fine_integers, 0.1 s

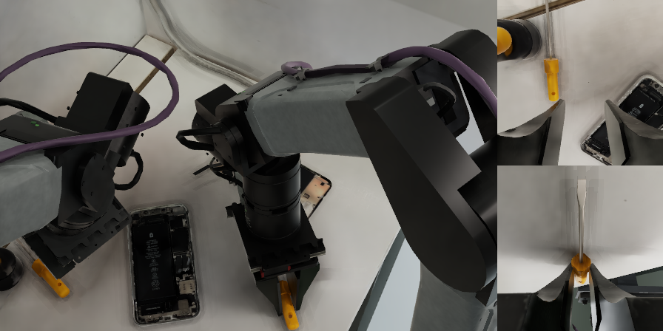R 163 -91 12, -19 -3 -98, 10 -99 1, 16. L 243 126 55, 39 30 -87, 59 -81 -1, 43. Camera -119 -5 710, 55 -9 -83, -16 -99 0
16303,-9131,1227,31059,1598,-2939,1589,24348,12592,5524,-27459,-8850,-7191,4251

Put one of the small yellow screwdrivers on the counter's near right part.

16303,-9133,1227,31054,1591,-2922,3038,25017,13178,5922,-26729,-9028,-8614,4186
